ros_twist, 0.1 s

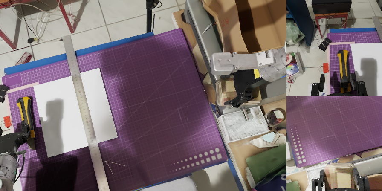R 373 -279 170, 7 40 -91, 98 -17 0, 65. L 424 308 89, 77 4 -64, 4 -100 -1, 58. Camera 164 -1 961, 29 -7 -95, -24 -97 0

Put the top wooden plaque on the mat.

right_twist: {linear: {x: 0.058, y: 0.182, z: 0.029}, angular: {x: 0.00, y: -0.08, z: -0.17}}
right_gripper: {position: 0.054}
left_twist: {linear: {x: 0.000, y: 0.000, z: 0.000}, angular: {x: 0.00, y: 0.00, z: 0.00}}
left_gripper: {position: 0.059}
